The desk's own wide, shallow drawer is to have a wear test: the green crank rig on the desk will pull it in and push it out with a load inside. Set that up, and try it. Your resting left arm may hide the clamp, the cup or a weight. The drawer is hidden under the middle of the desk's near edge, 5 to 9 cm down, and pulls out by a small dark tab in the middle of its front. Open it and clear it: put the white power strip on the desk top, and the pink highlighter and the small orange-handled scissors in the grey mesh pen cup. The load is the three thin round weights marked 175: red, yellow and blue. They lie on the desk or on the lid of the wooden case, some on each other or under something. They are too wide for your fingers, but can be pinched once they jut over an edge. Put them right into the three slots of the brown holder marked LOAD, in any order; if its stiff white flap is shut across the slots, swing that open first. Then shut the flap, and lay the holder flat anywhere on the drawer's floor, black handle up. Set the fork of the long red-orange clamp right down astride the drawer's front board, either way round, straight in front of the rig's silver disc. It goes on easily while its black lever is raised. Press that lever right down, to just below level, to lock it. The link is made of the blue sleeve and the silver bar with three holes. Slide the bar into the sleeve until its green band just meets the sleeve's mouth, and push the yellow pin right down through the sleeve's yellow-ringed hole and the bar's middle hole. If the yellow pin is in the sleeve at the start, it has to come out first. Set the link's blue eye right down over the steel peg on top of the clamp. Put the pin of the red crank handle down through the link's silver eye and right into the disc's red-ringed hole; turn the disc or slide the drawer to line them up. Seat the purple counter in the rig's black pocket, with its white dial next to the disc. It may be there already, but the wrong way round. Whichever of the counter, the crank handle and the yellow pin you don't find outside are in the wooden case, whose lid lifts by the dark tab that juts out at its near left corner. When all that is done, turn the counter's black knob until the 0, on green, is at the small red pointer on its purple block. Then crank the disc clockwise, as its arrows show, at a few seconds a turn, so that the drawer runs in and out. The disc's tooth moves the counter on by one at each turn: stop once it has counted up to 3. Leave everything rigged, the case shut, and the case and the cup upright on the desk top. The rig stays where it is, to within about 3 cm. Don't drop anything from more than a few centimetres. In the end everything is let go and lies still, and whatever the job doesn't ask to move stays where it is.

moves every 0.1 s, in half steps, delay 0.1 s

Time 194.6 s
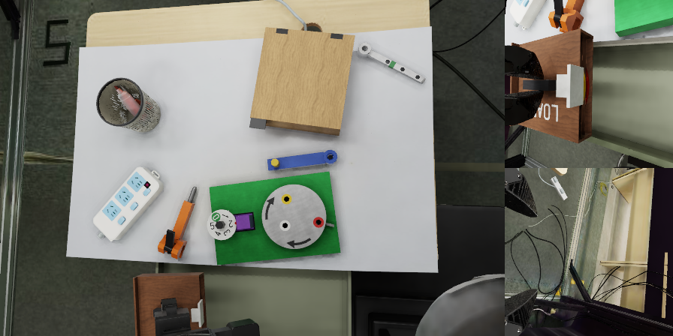C578 R638668334479557579597500525093e623629203 L425699198458591502504504400014e430567177

L505542491492510508490
L500534492494506507490
L501530496
L499526498
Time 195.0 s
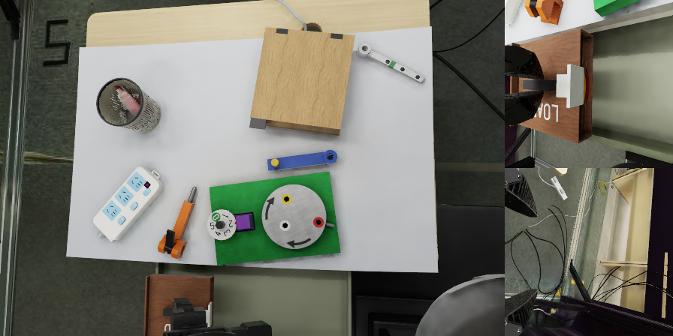C578 R638668334479557579597500525093e623629203 L425706197455589500499500400014e431576179

L499522498
L498512499
L498510499
L498512499
